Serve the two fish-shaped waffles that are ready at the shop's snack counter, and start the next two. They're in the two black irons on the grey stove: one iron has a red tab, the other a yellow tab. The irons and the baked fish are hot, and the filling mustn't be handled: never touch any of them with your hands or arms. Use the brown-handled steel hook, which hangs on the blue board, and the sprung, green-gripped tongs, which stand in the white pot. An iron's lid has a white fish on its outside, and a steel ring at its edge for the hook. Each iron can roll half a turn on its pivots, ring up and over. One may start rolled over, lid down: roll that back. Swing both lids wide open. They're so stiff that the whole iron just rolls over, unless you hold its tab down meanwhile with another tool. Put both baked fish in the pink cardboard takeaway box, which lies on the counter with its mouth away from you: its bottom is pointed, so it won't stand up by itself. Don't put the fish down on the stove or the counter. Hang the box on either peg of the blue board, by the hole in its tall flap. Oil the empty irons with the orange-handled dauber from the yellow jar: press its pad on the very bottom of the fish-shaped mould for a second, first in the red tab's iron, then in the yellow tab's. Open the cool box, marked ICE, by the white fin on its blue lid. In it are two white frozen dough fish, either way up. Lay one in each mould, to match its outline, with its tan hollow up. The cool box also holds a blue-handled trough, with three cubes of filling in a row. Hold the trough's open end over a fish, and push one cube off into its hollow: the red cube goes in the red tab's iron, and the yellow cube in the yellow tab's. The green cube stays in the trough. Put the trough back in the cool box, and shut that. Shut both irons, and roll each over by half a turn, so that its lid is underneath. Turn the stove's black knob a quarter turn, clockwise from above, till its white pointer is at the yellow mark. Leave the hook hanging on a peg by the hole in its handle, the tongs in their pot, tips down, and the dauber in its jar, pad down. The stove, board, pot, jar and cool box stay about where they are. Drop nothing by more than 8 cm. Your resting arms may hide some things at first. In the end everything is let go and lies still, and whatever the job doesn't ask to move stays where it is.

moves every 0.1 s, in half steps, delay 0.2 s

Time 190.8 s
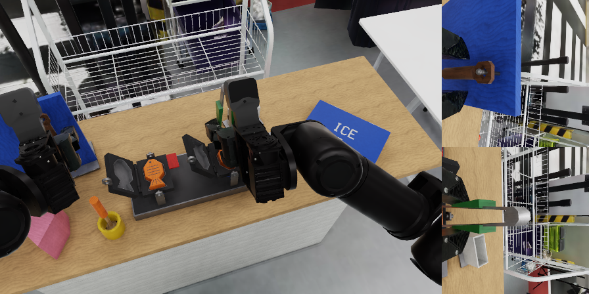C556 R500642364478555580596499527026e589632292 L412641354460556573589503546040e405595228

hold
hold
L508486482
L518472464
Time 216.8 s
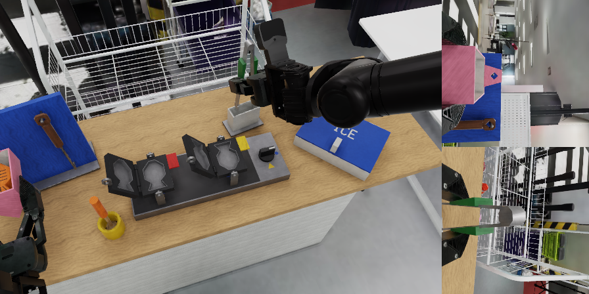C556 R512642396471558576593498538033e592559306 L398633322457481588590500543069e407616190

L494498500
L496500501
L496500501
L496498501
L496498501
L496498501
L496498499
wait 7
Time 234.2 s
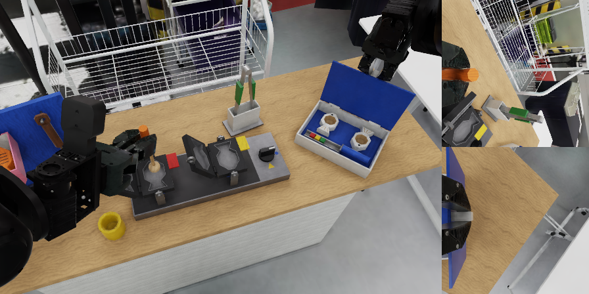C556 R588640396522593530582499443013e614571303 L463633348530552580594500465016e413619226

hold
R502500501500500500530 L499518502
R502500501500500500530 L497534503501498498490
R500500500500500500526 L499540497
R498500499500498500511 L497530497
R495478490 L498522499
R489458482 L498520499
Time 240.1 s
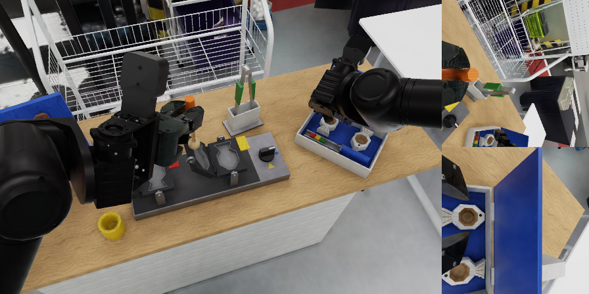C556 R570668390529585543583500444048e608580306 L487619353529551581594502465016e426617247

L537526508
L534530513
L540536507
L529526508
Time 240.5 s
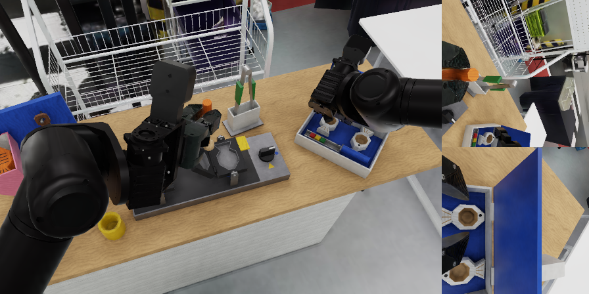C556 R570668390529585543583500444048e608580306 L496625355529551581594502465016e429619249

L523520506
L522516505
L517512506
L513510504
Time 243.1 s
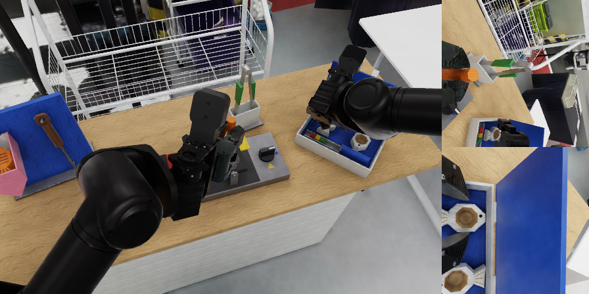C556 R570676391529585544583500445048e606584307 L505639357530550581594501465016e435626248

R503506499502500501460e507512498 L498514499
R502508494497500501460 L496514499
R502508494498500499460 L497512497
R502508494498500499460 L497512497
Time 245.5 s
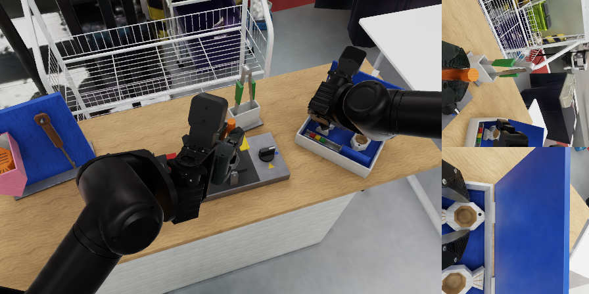C556 R571676392530584545583500445041e606585307 L505640357530549581594501465016e434627247

R500502500500500500507 L496464499
L495448496504500501490
R501508498499498502500 L491452476504506501490
R499512497497496501500 L489468452502510501490
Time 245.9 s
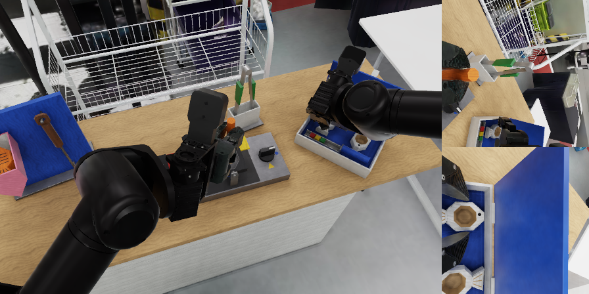C556 R571676392530584545583500445048e606585307 L504635356530550581594501465016e433625247

R499510497 L475476443502510501490
R497508497 L475480437502510501490
R497508495 L475480437502510501490
R497508495 L466492442502510501490
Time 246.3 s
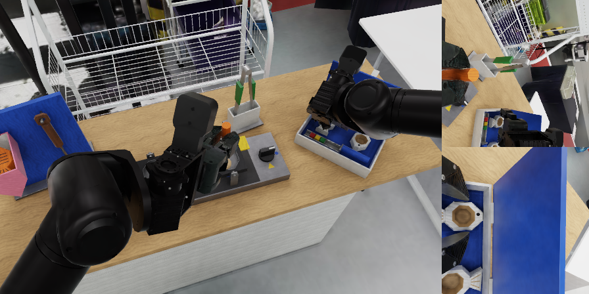C556 R571676392529585545584500446048e606585307 L500631345536550579591502458016e426624242

R497508495 L454504449502510501490
R497508495 L453508459502506501490
R497508495 L451512469501504498490
R497508495 L444520473501506498490
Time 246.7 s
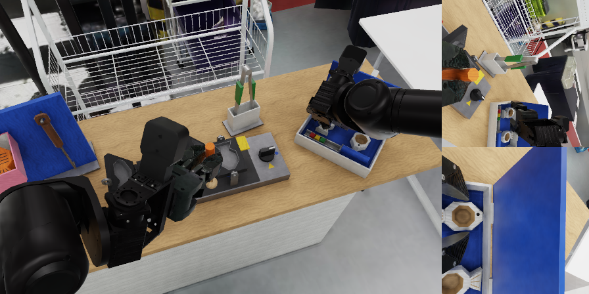C556 R571676392529585545584500446048e606585307 L494631335541550576588502452016e418623231

R497508495 L435526474
R497508495 L456518481502502501490e482496448
R497508495498500499460 L454512485
R497508495498500499460 L440510484500504500490
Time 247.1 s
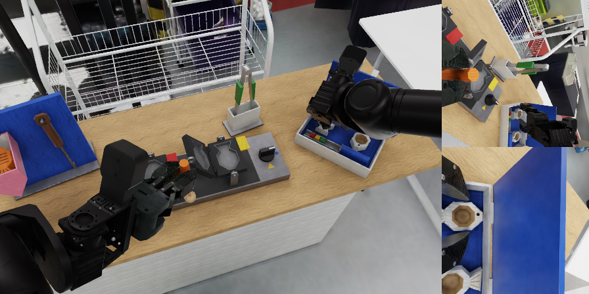C556 R571676392529585545584500446048e606585307 L483636329543550575586502449016e411620217

R499508496498500499460 L425510484
R499508496497500501460 L446508491
R499508496499500502460 L446506492
R499508496 L436504489
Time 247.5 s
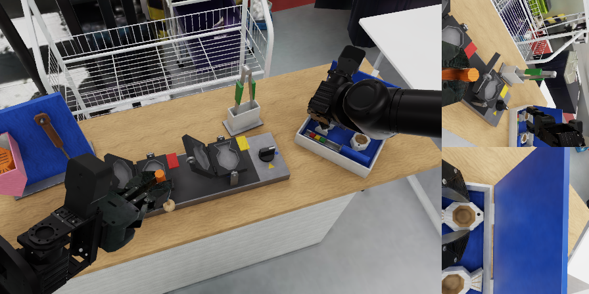C556 R570676392529585545584500445041e606585307 L471639326545550574585502447016e406615205

R499508496 L421504491502500501490
R499508496 L443504494
R499508496 L445504494
R499508496 L446502492
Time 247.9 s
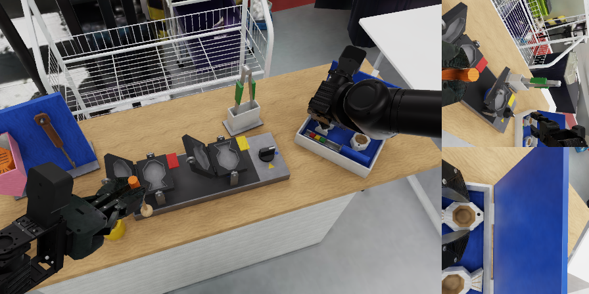C556 R570676392529585545584501445041e606585307 L459640324546549574584502446016e403608197

R499508496 L443502494
R499508496 L453502495
R499508496 L463502496e499490489
R499506496 L477500499e501500496
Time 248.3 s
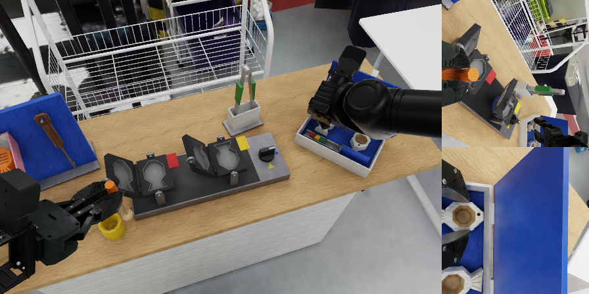C556 R570676392529585545584501445041e606585307 L449641322546549574584502446016e402603193

R499506496 L483498501
R499508496 L483496501
R499508496 L479496499
R499508496 L481496500
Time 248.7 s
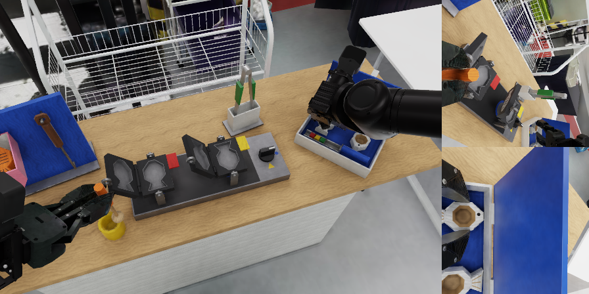C556 R570676392529585545584501445041e606585307 L446642321546549574584501446016e402602191

R499508496 L483498501500502500490
R499506496 L484498499
R499506496 L483496501
R499508496 L489496501
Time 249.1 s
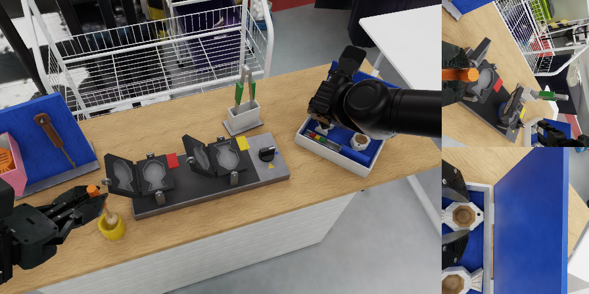C556 R570676392529585545584501445041e606585307 L443642321547550573584501446016e402601190

R499508496 L495496503
R499508496 L497494501
R499506496 L497494501
R499506496 L497494501
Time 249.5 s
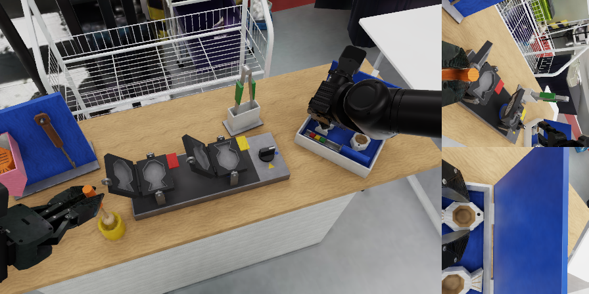C556 R570676392529585545584501445041e606585307 L441642321547550573584501446016e401600190

R499508496 L499494502
R499508496 L499494502
R499506496 L499494502
R499506496 L499496502
R499508496 L499496502
R499508496 L499496502
R499506496 L499496502
R499506496 L499496502
R499508496 L499496502
R499508496
R499506496
R499506496
R499508496
R504506493 L499514497499500502490
R509504492 L499528497499498504490
R513502492 L501546496
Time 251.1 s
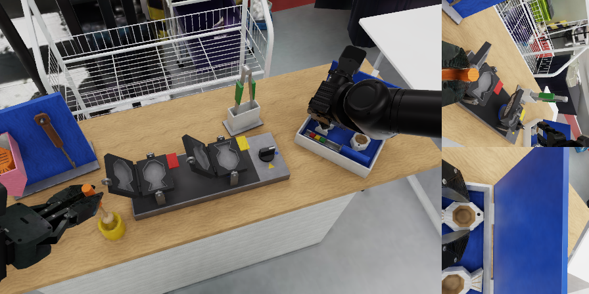C556 R570676392528585545584501446041e606585307 L441642321546550573584502446016e402601190

R513500492 L503554497
R510500495 L501548498
R503502497 L501536498
R501502498501500498514 L501516498500500500531
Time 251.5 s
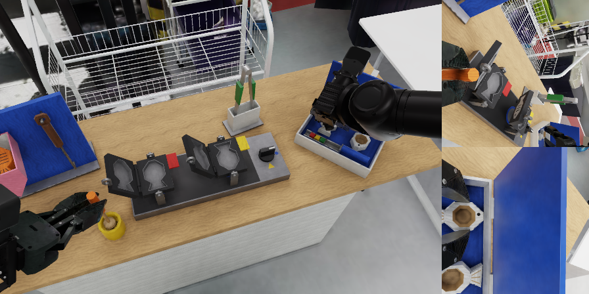C556 R572676391528585545584501445041e608585306 L441651321545551574584503446016e402603190

R501502498501500498510 L501508498500500500531
R501502498500500500509 L500502500500500500527
L501504498500500500511
hold
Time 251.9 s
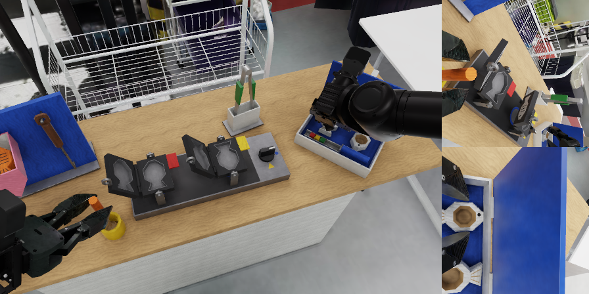C556 R572676391529585545584500445049e608585306 L441653321545550574584503446043e403605189

hold
hold
hold
hold
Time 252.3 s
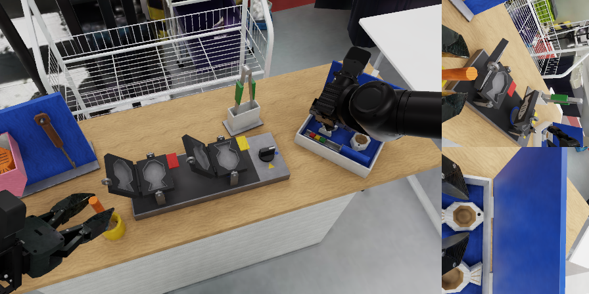C556 R573676391529585545584501445050e608585306 L441653320545550574584503446045e402603189

hold
R499504497 L491492489
R499506497 L486484479
R499506497 L484482478
R498504499 L491490482
R498504499 L492494485
R498504499 L494492487
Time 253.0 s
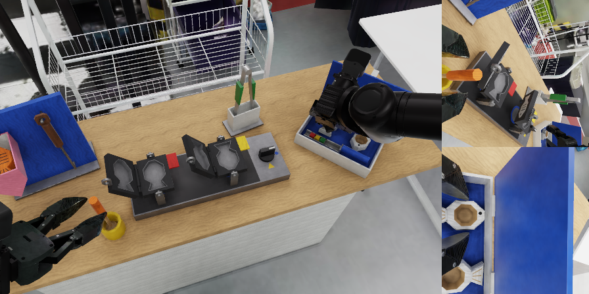C556 R573677391529585545584501445050e608585306 L438650316545550574584503446045e401594187

L493492489
R497502501 L495492490
R497502501498498499500 L494496487
R498502499 L494498487
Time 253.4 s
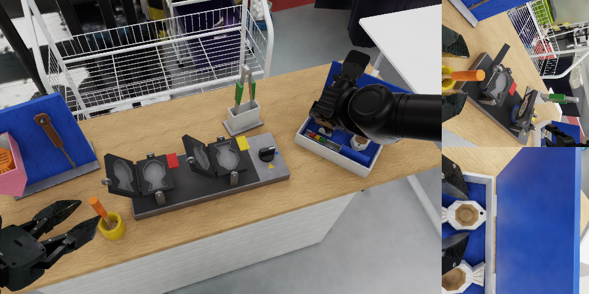C556 R572678390529585545584501445050e608585306 L437648314545550574584503446045e400586186

L496500492
hold
hold
hold
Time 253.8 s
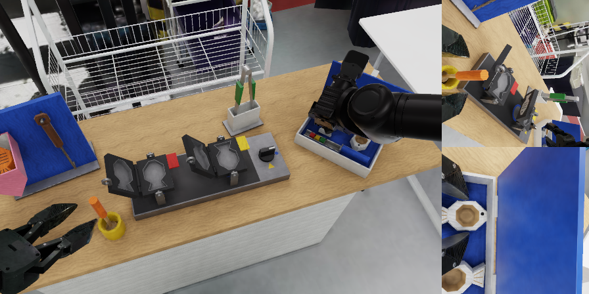C556 R572678390528585544584500446050e608585306 L436648313545550574584503446045e400580187

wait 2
R500500500500500500460
R500500500500500500460
R499500502500500500460
R499500502500500500460
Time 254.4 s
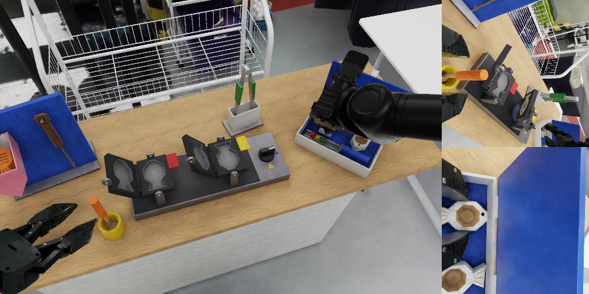C556 R572678390528585544584500446041e608585306 L436648313545550574584503446045e400580187

R500500500500500500460
R500500500500500500460
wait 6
R499482497 L498474506498496499500
R497464495 L495446509498494499500
R491448495 L489438522499486502500
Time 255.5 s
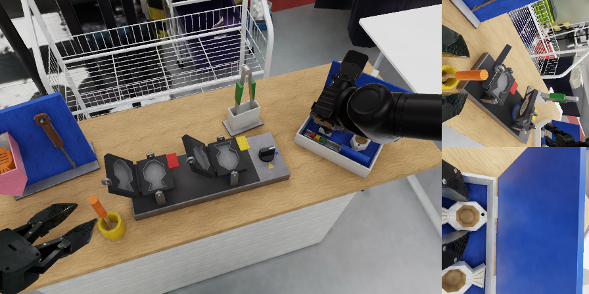C556 R572678390529585544584499446041e608584306 L436646313544551574585501448045e400578187

R486444491 L482448530499476504500
R466454487502496501490 L477462543497464503500
R449466483502494501490 L471468556495456503500
R420468474500488500490 L472474560494450498500
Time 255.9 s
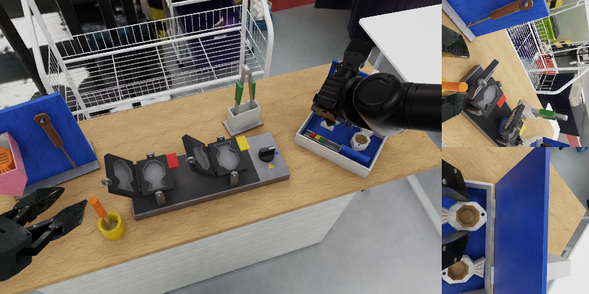C556 R570668388529585544584500446041e609581306 L431635320529553580593503465045e401571189

R403460470500486500490 L465474566494446500500
R393458467499486502490 L465482566493448502496
R394458465499486502490 L464488564494448500500
R396458465502486501490 L467506561494450498500
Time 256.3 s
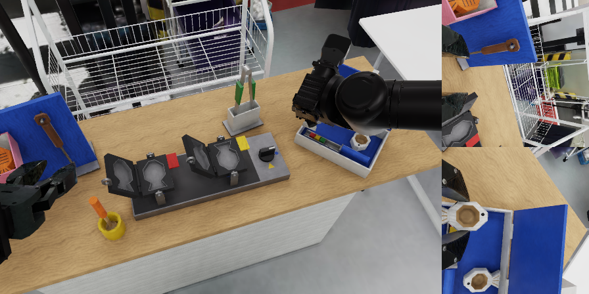C556 R552661382525585546589499454041e603578307 L423630332497556583600501503044e403563203

R394458465502486501490 L470524559494454498500
R394460463500486500490 L475534544494464498500
R394458465500486500490 L482528536498474499500
R395458467500486500490 L488516517500486500500
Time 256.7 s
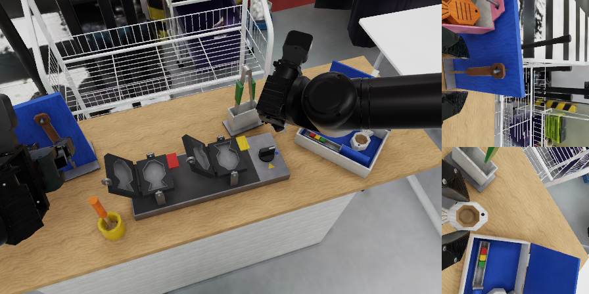C556 R533654376521585548592499461041e594575309 L418632342473559576594500533042e408555220

R395458467500486500490 L498506506
R397458468501486503490
R397458468501488503490
R397458466500488500490
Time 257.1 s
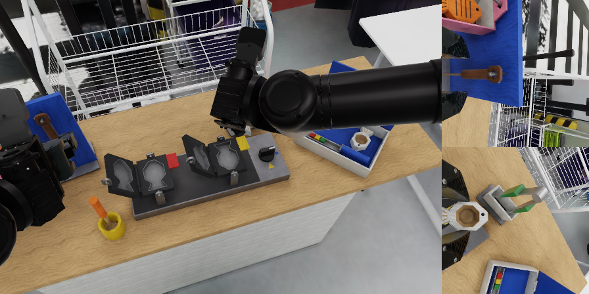C556 R509645367515585550596499473041e578571309 L416635346467560573591501541042e410556227

R396458465500486500490
R397466466502484501490
R397476462502480501490
R401494457500476500490
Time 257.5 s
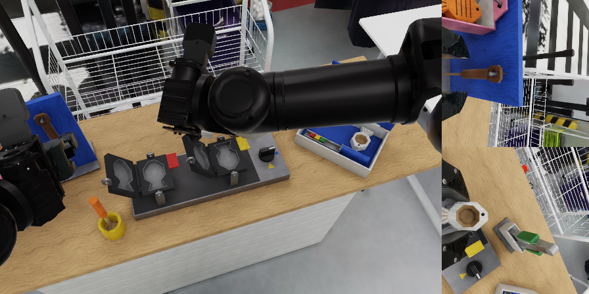C556 R487638359510585552599499483041e564569306 L416635346467560573591501541042e410556227

R404504458500474500490
R426530463498472499490e463530490
R444548467498470499490e482538498
R465572467498466499490
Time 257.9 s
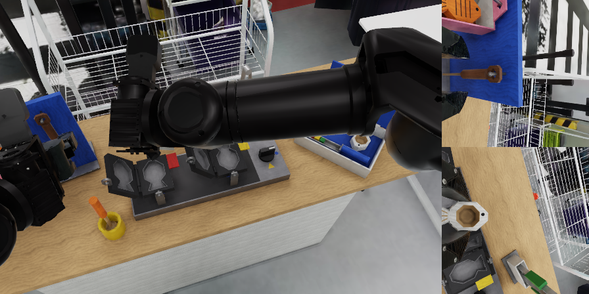C556 R468639351500585553600498503041e553571303 L416635346467560573591501541042e410556227

R471580467500462500490
R489572477499472497490
R496554486499482497490
R497536495500492500490
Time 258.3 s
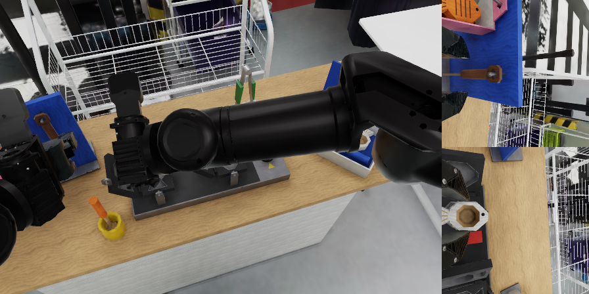C556 R462654345488585551597498526041e552577304 L416635346467560573591501541042e410556227

R503532497e505532504
R501518498e505526504
R501508498
R499498504
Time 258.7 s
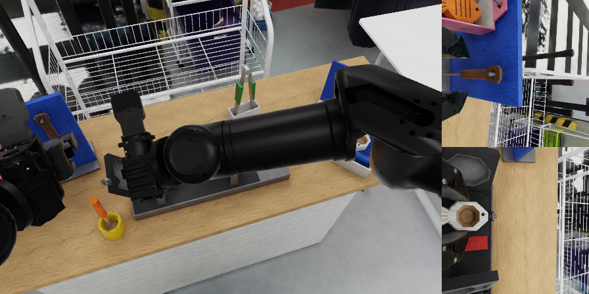C556 R462660344487585550596498529041e553581304 L416635346467560573591501541042e410556227

hold
hold
hold
hold
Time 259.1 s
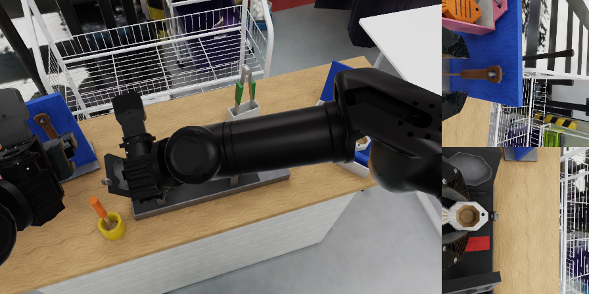C556 R462660344487585550596498529041e553582304 L416635346467560573591501541042e410556228

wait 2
R500504500502498501490 L493510515
R501510498504498501490 L486522531500498500500
R503516499 L486526531
R503518499 L489522526
R502510501500500500514 L491518522
R500504500500500500508e504516501 L492518523
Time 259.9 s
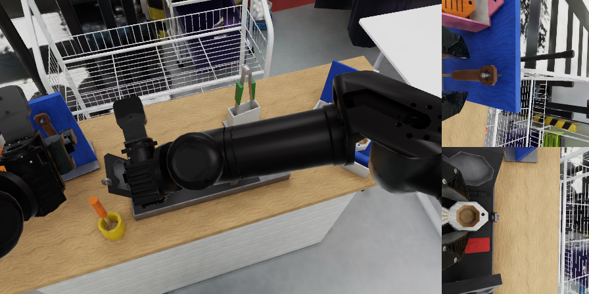C556 R462661344485584552595498530041e553583304 L413639351466559573591501542042e411558232

R500500500500500500507e504514501 L496510513499500497460
L501504504499500497460
L503500503500500500469
L504500501500500500485
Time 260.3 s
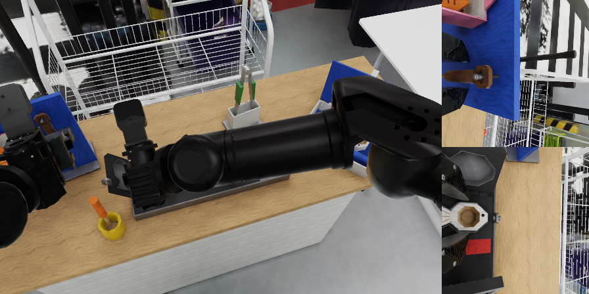C556 R461662344485584551595498530048e554585304 L411642354466560572591500543017e412559235

L504500501500502500485
L504500501500502500485
R504482501
R504462501
